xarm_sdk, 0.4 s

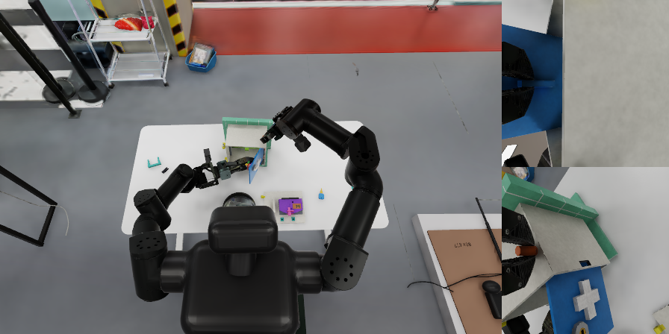R 607 -72 210, 29 38 -88, -79 61 1, 12. L 541 -25 120, 34 -94 0, 1 1 100, 8. Camera -122 -30 1256, 49 1 -87, 1 -100 -1
right.set_servo_cartesian([607.3, -71.8, 210.0, 179.6, 28.7, -127.8])
right.set_gripper_position(108)
left.set_servo_cartesian([541.3, -24.8, 119.9, 89.8, 0.5, 19.8])
left.set_gripper_position(72)

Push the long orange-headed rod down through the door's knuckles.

right.set_servo_cartesian([606.8, -71.9, 203.2, 179.2, 29.4, -138.4])
right.set_gripper_position(52)
left.set_servo_cartesian([541.2, -24.9, 119.8, 89.8, 0.5, 19.9])
left.set_gripper_position(0)
